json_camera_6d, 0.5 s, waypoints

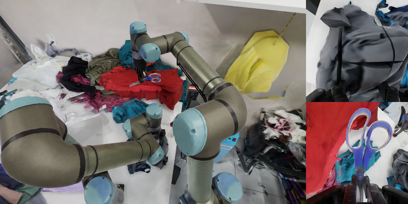R -71 -128 920, -2 62 78, 48 69 -54, 15. L -1 230 959, -2 62 79, -99 9 -10, 58. Camera 967, 2 -62 -78
{"right": {"position": [-0.071, -0.128, 0.920], "rotation": [0.877, -0.366, 0.312, 0.481, 0.692, -0.539], "gripper": 0.015}, "left": {"position": [-0.001, 0.230, 0.959], "rotation": [0.135, 0.781, -0.610, -0.991, 0.093, -0.100], "gripper": 0.058}}

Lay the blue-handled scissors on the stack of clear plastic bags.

{"right": {"position": [-0.071, -0.127, 0.920], "rotation": [0.877, -0.366, 0.312, 0.481, 0.693, -0.538], "gripper": 0.000}, "left": {"position": [0.001, 0.233, 0.960], "rotation": [0.135, 0.781, -0.610, -0.991, 0.093, -0.101], "gripper": 0.026}}
